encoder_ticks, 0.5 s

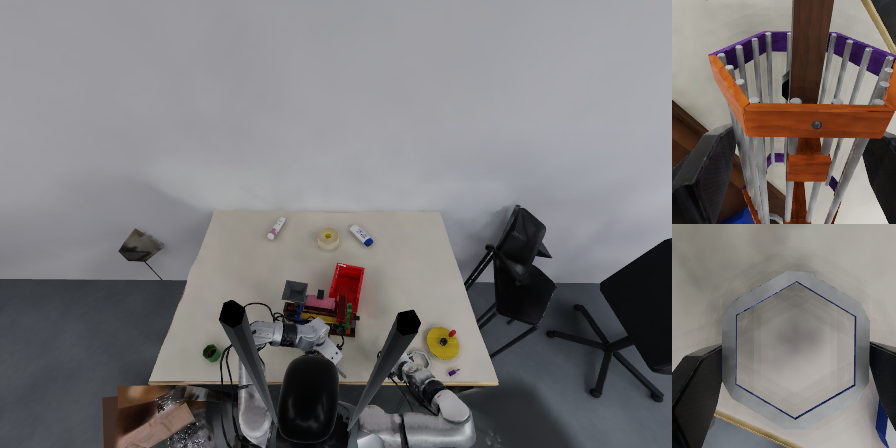R joints -68 -105 94 -25 85 14 2, 223 -232 37, 45 23 -86, 46 -89 1, 72. L joints -111 35 -99 -12 -28 43 -62, 231 23 67, -6 5 -100, -77 63 8, 67. Camera -49 -47 1061, 65 3 -76, 6 -100 1
1278,854,3121,1763,3015,2207,2071,72,786,2451,920,1914,1732,2532,1343,67

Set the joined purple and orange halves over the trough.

1278,854,3121,1763,3015,2207,2071,31,808,2558,917,1939,1839,2147,1304,27
